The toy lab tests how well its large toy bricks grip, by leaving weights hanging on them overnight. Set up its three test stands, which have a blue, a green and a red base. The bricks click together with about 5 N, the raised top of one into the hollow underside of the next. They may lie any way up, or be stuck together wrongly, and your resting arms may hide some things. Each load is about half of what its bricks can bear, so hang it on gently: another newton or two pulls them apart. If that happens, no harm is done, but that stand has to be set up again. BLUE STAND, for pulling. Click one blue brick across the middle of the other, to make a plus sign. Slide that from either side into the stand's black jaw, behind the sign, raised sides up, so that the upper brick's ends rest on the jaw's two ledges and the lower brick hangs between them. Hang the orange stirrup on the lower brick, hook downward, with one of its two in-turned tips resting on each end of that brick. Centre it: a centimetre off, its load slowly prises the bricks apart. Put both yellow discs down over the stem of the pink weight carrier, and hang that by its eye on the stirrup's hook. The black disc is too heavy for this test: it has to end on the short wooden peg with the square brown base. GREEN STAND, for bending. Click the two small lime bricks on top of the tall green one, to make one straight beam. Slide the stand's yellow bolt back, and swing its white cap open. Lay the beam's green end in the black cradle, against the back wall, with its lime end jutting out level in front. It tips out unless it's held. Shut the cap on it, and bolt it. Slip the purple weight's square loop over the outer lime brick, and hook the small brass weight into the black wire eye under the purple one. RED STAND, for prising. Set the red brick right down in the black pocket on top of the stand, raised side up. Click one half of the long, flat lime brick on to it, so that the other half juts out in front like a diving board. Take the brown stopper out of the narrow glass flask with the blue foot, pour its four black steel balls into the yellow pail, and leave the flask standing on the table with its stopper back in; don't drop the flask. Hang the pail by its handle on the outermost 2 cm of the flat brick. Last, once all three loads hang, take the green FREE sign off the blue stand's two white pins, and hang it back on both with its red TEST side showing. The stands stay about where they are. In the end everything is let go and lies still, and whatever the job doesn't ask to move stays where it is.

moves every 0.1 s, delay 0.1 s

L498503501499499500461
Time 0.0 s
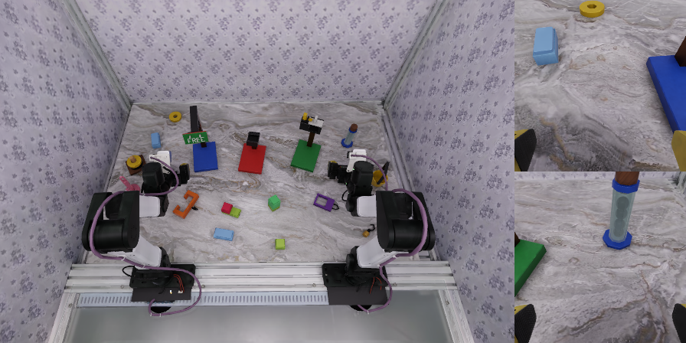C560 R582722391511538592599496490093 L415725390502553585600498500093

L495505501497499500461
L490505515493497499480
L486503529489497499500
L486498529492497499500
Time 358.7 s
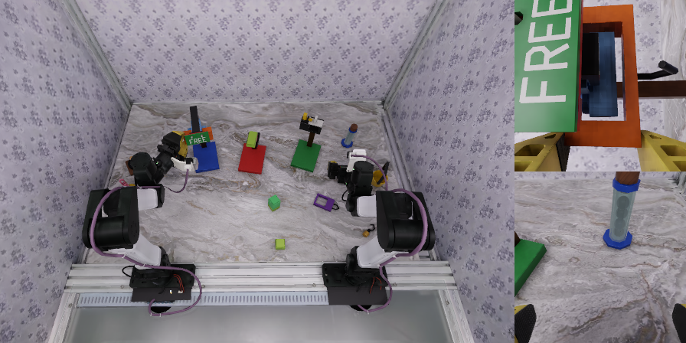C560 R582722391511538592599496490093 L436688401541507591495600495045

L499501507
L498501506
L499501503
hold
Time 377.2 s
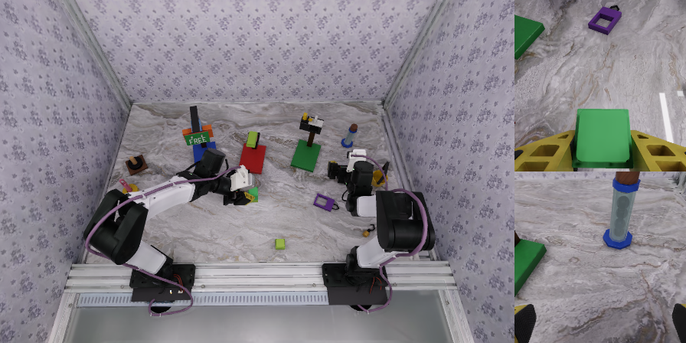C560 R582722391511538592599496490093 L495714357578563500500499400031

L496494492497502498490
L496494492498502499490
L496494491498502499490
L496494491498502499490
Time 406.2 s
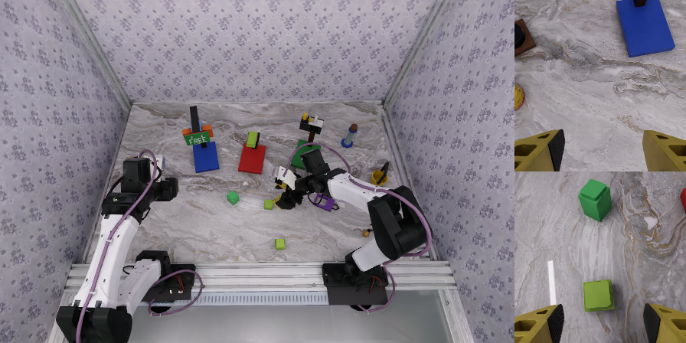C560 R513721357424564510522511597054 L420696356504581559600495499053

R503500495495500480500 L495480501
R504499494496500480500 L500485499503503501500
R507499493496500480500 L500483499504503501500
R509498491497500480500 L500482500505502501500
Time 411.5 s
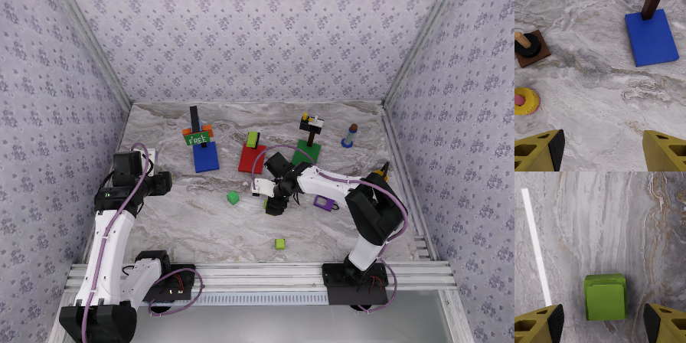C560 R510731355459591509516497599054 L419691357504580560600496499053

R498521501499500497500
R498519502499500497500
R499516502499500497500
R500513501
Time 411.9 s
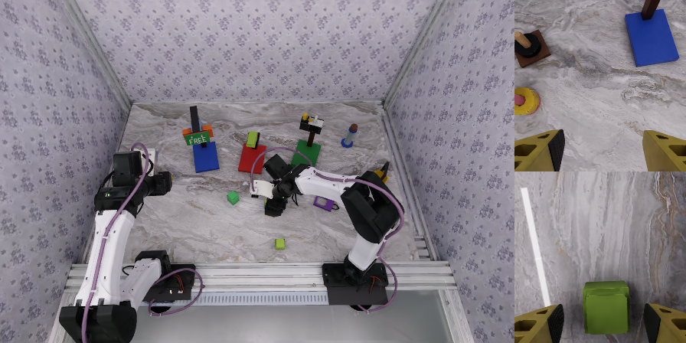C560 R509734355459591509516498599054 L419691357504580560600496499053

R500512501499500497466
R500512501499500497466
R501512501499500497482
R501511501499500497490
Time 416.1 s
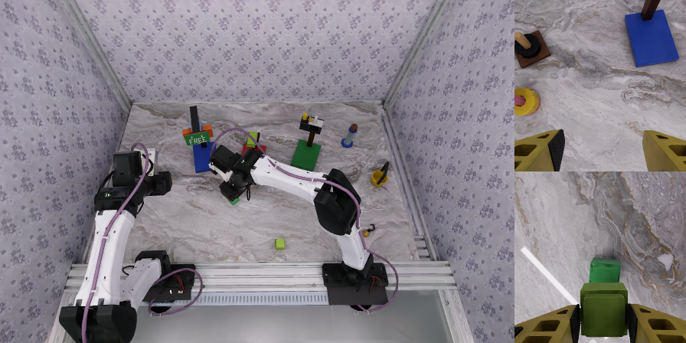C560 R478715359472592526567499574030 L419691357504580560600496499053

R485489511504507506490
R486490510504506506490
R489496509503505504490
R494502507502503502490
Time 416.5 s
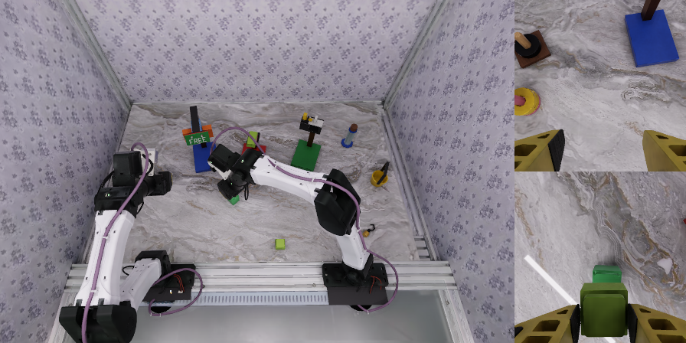C560 R476714360470591528570501572030 L419691357504580560600496499053

R496506505502502501490
R498508504
R500511503501502499490
R501512502
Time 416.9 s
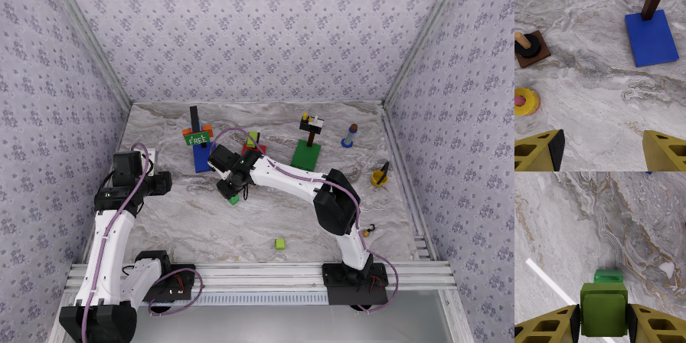C560 R476716360469591529570501571030 L419691357504580560600496499053

R501511502
R501511502
R501508502
R498503503
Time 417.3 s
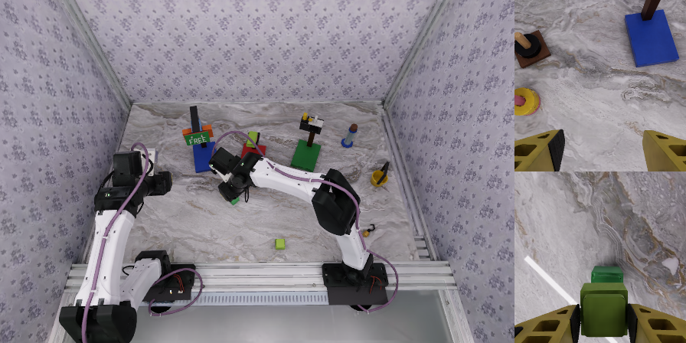C560 R477718360470591528570501571030 L419691357504580560600496499053

R498502504
R499502503
R499502503
R499502503
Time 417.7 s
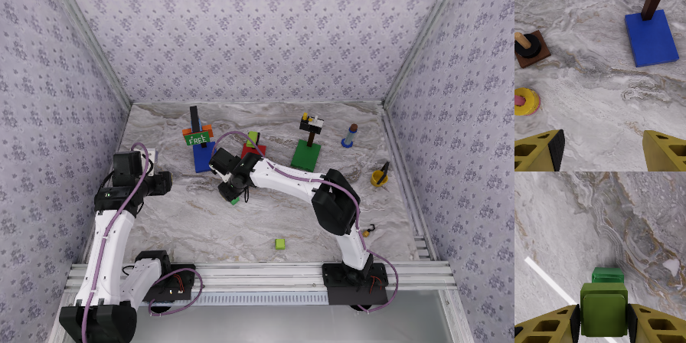C560 R477718360470591529571501571030 L419691357504580560600496499053

R500502503
R500502503
R500502503
R499502503
R499502503
R499502502
R500502502
R500502502
R500503502
R500502502
R500502502
R500502502
R500502502
R500502502
R500502502
R500502501
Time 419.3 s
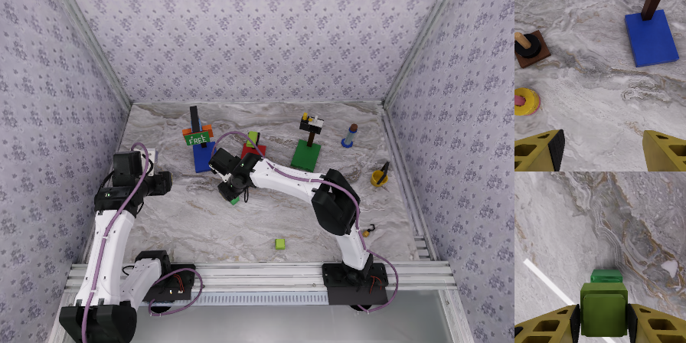C560 R476718361470591530571500570030 L419691357504580560600496499053

R500502501
R500503500
R500502500
hold
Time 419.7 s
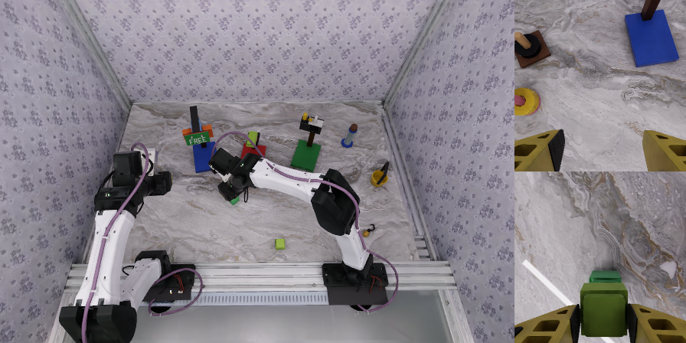C560 R476719361470591530571500570030 L419691357504580560600496499053

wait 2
R500504500500500499490
R501507499500501499490
R501508499
R501509499500502500490
R500508501
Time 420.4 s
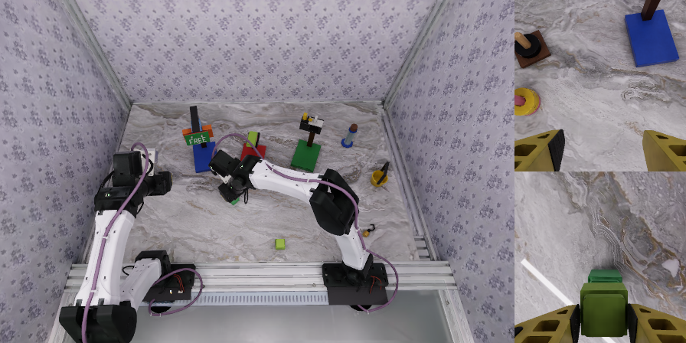C560 R477721360472591530572499569030 L419691357504580560600496499053

R500507501501502500490
R499504501
R499502501
hold
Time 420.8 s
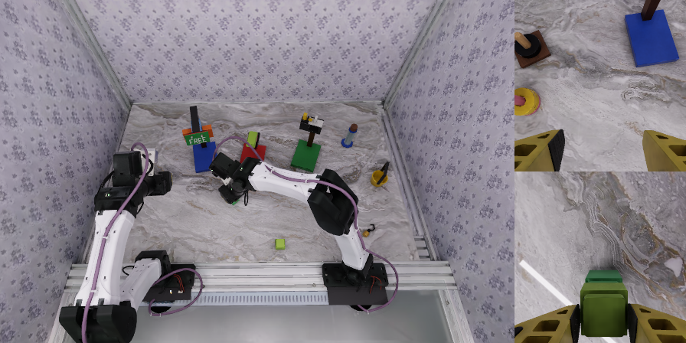C560 R477723360472591531573499568030 L419691357504580560600496499053

hold
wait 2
R501502500
R501503500
R500503500
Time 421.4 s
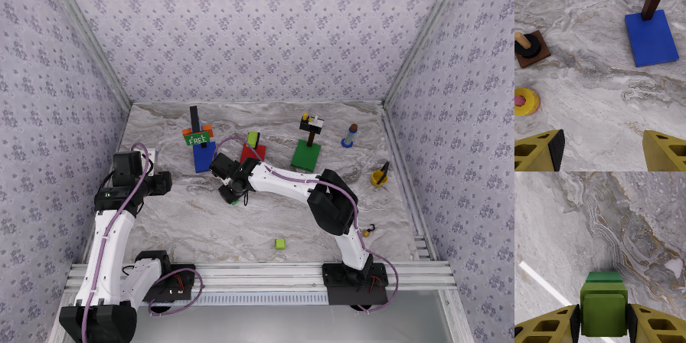C560 R477723361472591532573499568030 L419691357504580560600496499053

R500503500
R500503500
R501503500
R501503500
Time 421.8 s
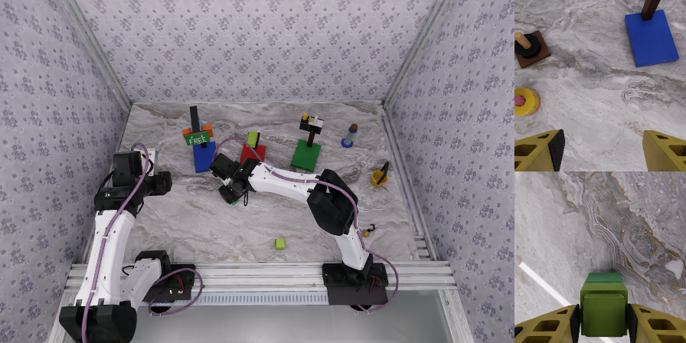C560 R477723361472590532573499568030 L419691357504580560600496499054

R501503499
R501503499
R502503499
R502503499
R501503499
R502503499
R502503499
R502503499
R502503499
R502503499
R502502499
R502503499
R502503499
R502503499
R502503499
R502503499
R502503499
R502502499
R502502499
R502502499
R502502499
R502502499
R501501499
R500499500500500500490
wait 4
R500485500501500502490
R500472499502500503490
R500469499502500503490
R501466499502500503490
R500462500502500504490
R500459500502500504490
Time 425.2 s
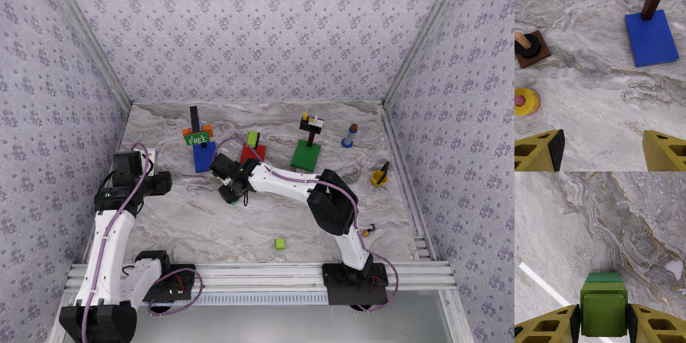C560 R477723361473591532573498568030 L419691357504580560600496499054

R498460501503500505490
R497461501503500505490
R496468502503500505490
R496473502503500505490
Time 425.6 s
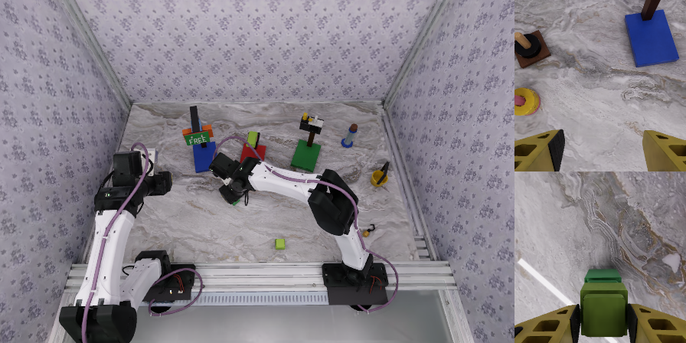C560 R478722360474592531573498568030 L419691357504580560600496499054

R495476503503500505490
R495479503503500504490
R495482503502500504490
R495485503502500504490
R494488503502500503490
R494490503502500503490
R494489503502500503490
R494489503502500503490
R495489503502500503490
R494489503502500503490
R495489503502500503490
R495489503502500503490
R494489503502500503490
R494489503502500503490
R494489503502500503490
R494489503502500503490
R494489503502500503490
R495489503502500503490
R495490503502500503490
R495490503502500503490
R495490503502500503490
R495490503502500503490
R495490503502500503490
R495490503502500503490
R495490503502500503490
R496491502
R498493501
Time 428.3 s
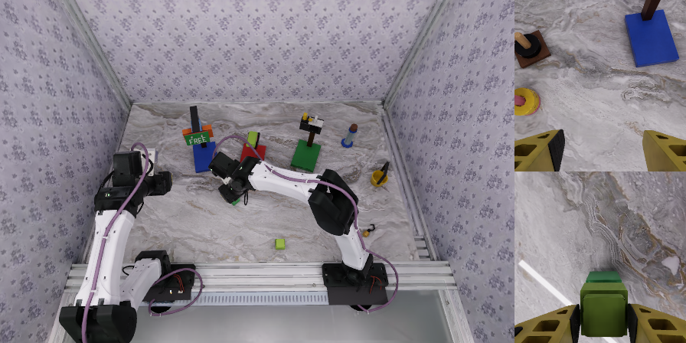C560 R477722361473591531573498568031 L419691357504580560600496499054

R499495500
R499495500
R500495500
R500495500
R500495500
R500495500
R500495500
R500495500
R500495500
R500495500
R500495500
R500496500
R500496500
R500498500
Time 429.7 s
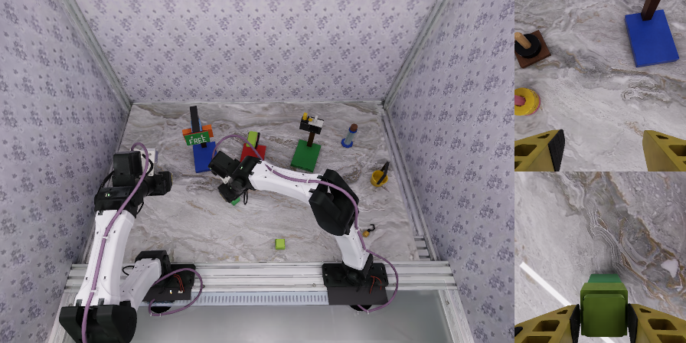C560 R477720361472590532573499568031 L419691357504580560600496499054

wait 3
R501501499
R501502499
R502504498
R503505498
R504508497
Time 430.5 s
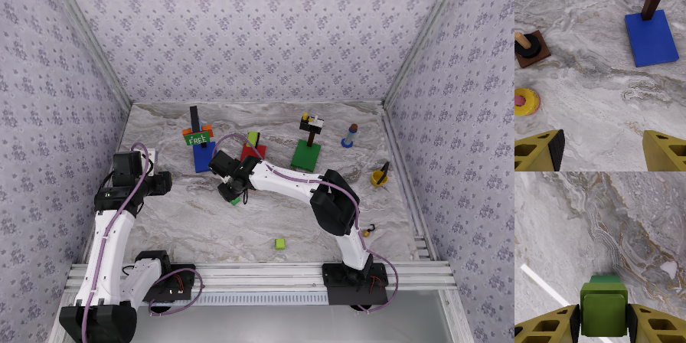C560 R476719361470590533573499568031 L419691357504580560600496499054

R505511496
R506512496
R506511496
R506510496
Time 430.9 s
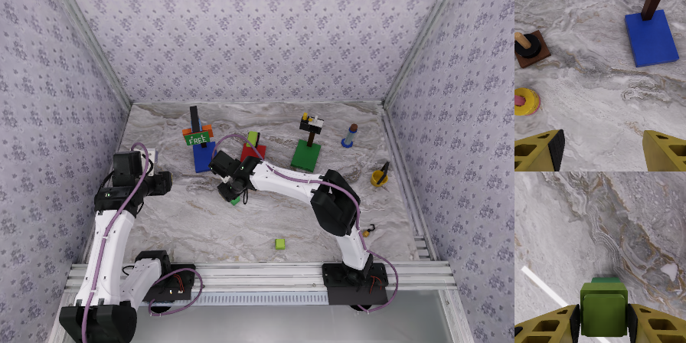C560 R476720361470589533573499568031 L419691357504580560600496499054

R506510496
R506510496
R506510496498500497490
R506510496498500497490
R506510496
R506510496
R506510496
R506510496
R506509496
R504506497
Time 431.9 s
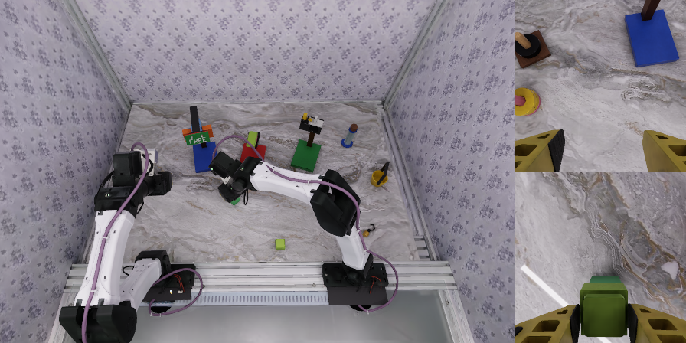C560 R477721361471590533573499568031 L419691357504580560600496499054

R502504498
R501502499
R501502499
R501502499
R501502499
R501502499
R501502499
R501502499
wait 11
R500502500
R500504500
R501505500
R500506500500500501490
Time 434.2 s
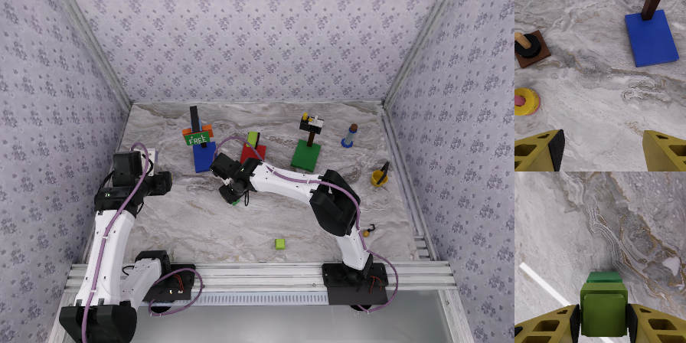C560 R478722360472591532573498568031 L419691357504580560600496499054

R499505501
R497503502
R498503502
R498503501
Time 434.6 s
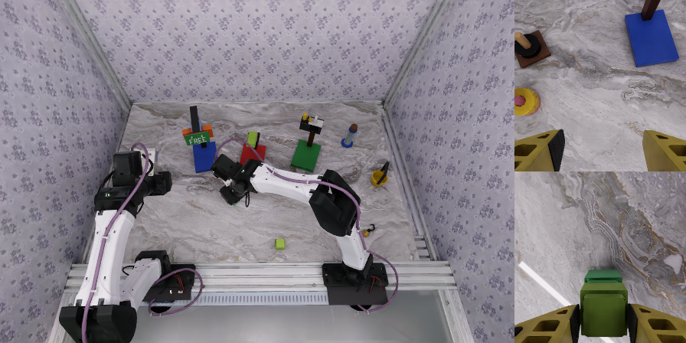C560 R478723360472590532573499568031 L419691357504580560600496499054

R498503501
R499503501
R499503501
R499503501
R499503501
R499503501
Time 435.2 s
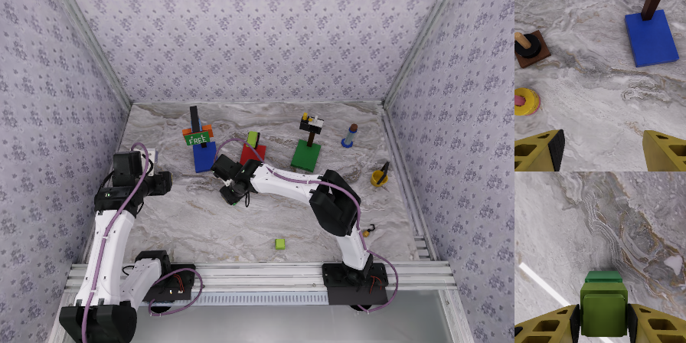C560 R478723360471590533573499568031 L419691357504580560600496499054

R499503500
hold
hold
hold
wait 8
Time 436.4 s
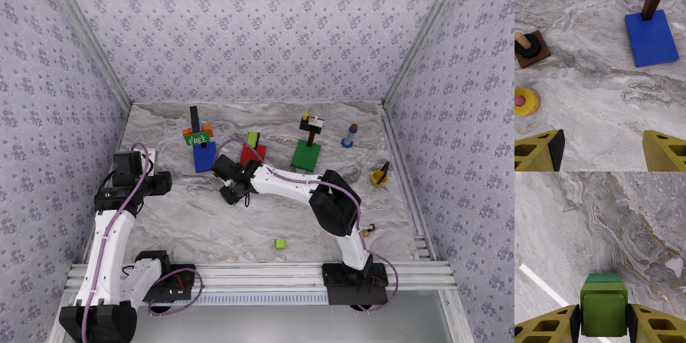C560 R477723360471590533573499568031 L419691357504580560600496499054

hold
hold
hold
R500500500
R500499500
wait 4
R501496500
R501493499
R501489499
R501486499
R501482499
R500479500
R499480500
R498482501
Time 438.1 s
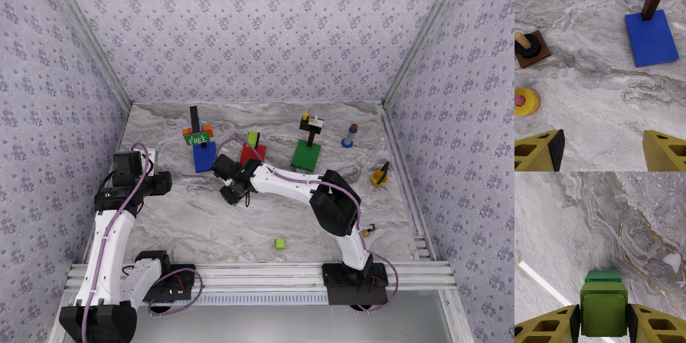C560 R478722360472591532573499568031 L419691357504580560600496499054

R498487501
R497490502
R497490502
R497490502
R497490502
R497490502
R497490502
R497491502
R497491502
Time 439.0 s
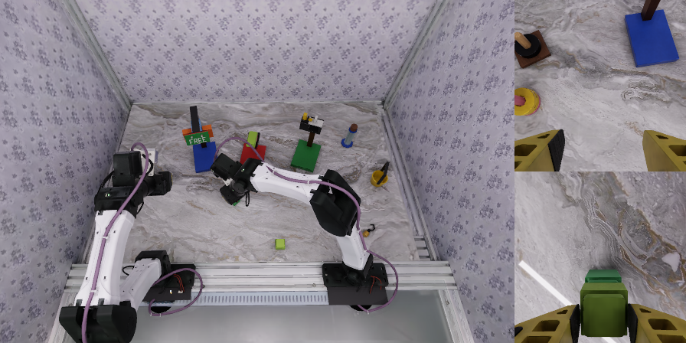C560 R478722360472591532573498568031 L419691357504580560600496499054

R497492501
R498493501
R498493501
R499493501
R499494500
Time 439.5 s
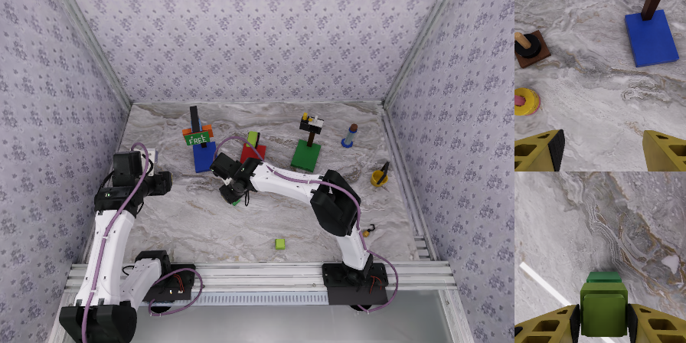C560 R478721360472590532573499568031 L419691357504580560600496499054

R499495500
R500495500
R500495500
R500495500
R500495500
R500495500
R500495500
R500495500
R500496500
R500496500
R500496500
R500496500
R500496500
R500496500
R500496500
R500497500
R500497500
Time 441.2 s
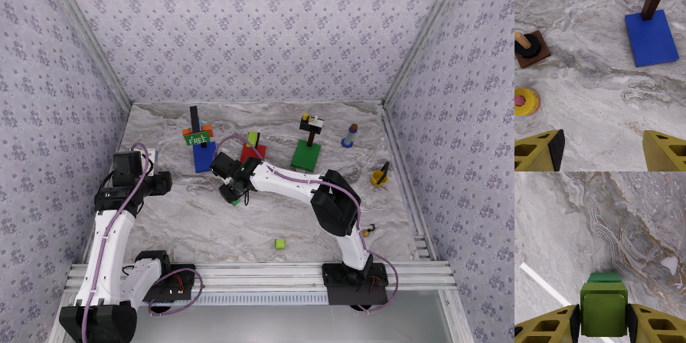C560 R477721360472590532573499568031 L419691357504580560600496499054

R500498500
R500498500
R500499500
R501500499
R501502499
R501503499
R501504499
R501506499
R501507499
R501508499
R502510498
R502511499
R501509499
R498506501502500503490
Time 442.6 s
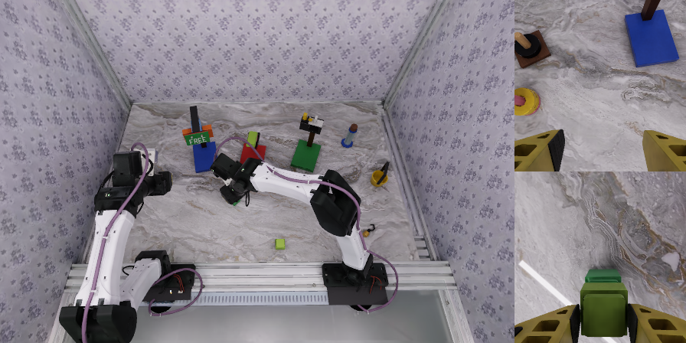C560 R478722360473591532573498568031 L419691357504580560600496499054

R498505501502500503490
R498504501
R497501501502500503490
R498501501
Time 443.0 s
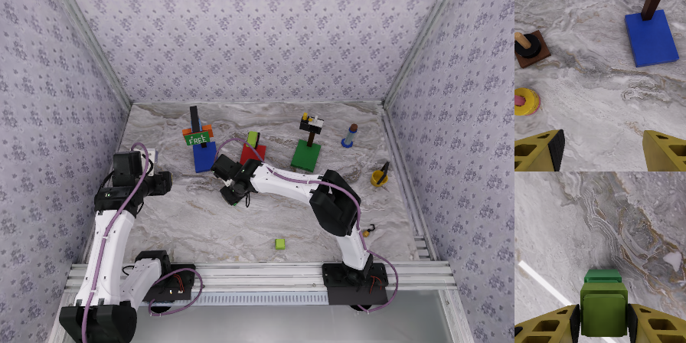C560 R478723360473591532573498568031 L419691357504580560600496499054

R498502501
R498502500
R498502500
R498501500
R498501500
R498501500
R498501500
R498501500
R498501500
hold
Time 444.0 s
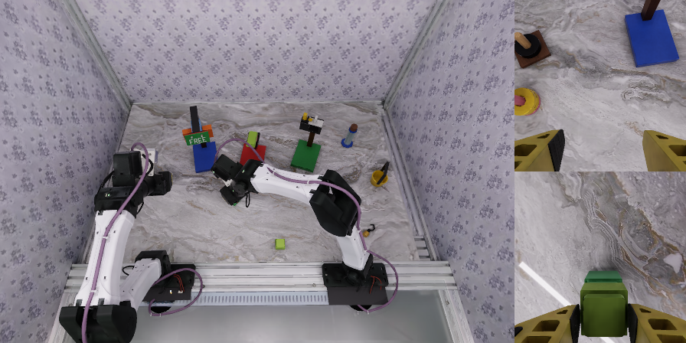C560 R478723360471590533573499568031 L419691357504580560600496499054

hold
hold
hold
hold
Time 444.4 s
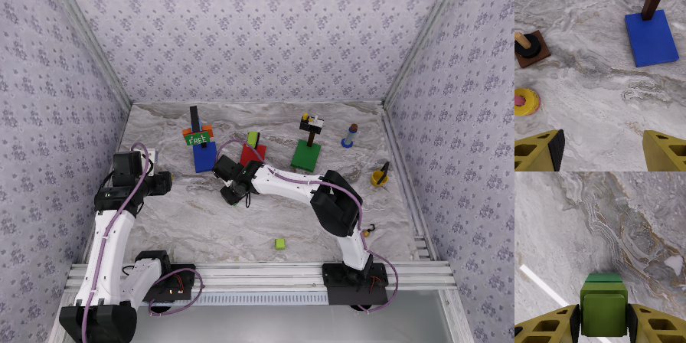C560 R478723360470590533574499568031 L419691357504580560600496499054

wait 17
R500502500
R500503500
R500504500499500499490
R499506500
R505514496497500495490
R510523493495500492490
R510523493495500492490
R515529490493500490490
R518534487492500488490
R521537486491500487490
R521537486491500487490
R523540485490500485490
R525542483489500484490
R527544482489500484490
R528546481488500483490
R530549480488500482490
R529547480488500482490
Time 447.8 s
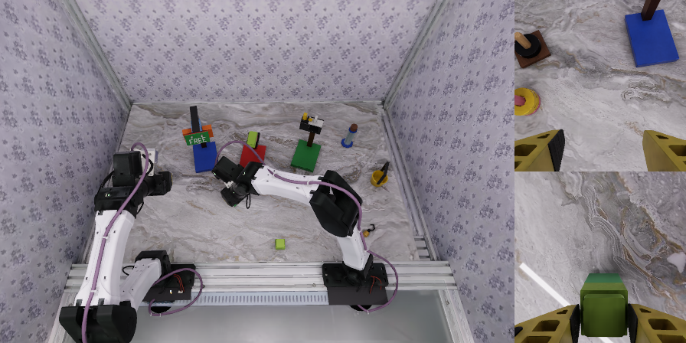C560 R478724359471590533574499568031 L419691357504580560600496499054

R530548480487500482490
R530548480487500482490
R530547480487500482490
R530547480487500482490
R530547480487500482490
R530547480487499482490
R530547480487500482490
R530547480487500482490
R530547480487500482490
R522535485491500486490
R515523490494500491490
R507512495497500495490
R500500500500500500490
R500501500500500500526
R502502499499500499526
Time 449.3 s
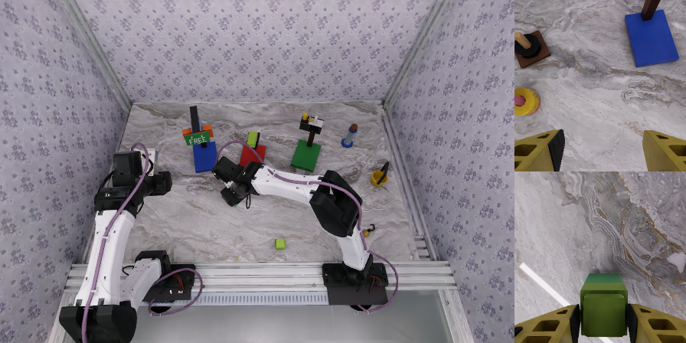C560 R478724359471590533574499568038 L419691357504580560600496499054

R502502499499500499517
hold
hold
hold
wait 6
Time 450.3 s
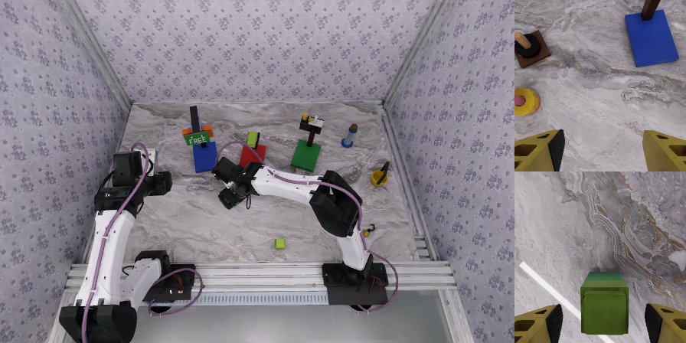C560 R479725359471590532573499568055 L419691357504580560600496499054

hold
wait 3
R498488501502500502500
R497477501503500505500
R501465498503500505500
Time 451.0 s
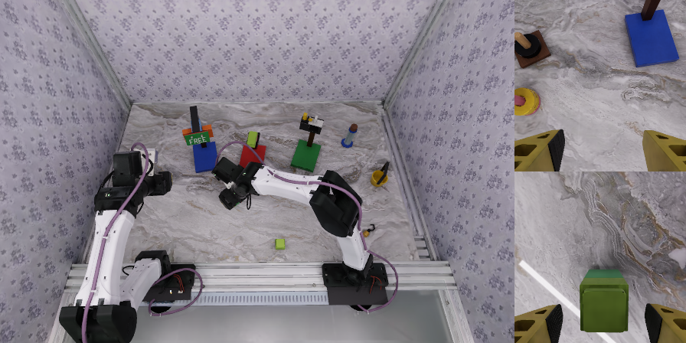C560 R479725358472591532573499568055 L419691357504580560600496499054

R505455495503500505500
R507456491502501503500
R507462489
R510477481498504499500
